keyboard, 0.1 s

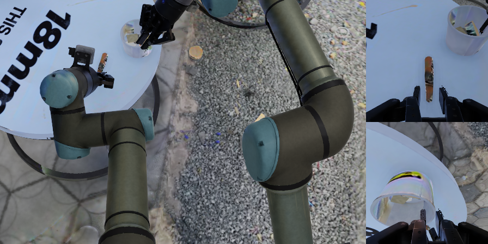R -109 1081 675, -56 75 -35, 55 1 -84, 17. L -238 1110 591, 8 82 56, 98 4 -20, 32. Camera 1655, 0 93 38, 100 0 0

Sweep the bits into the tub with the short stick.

R> r6 L> r6 z28
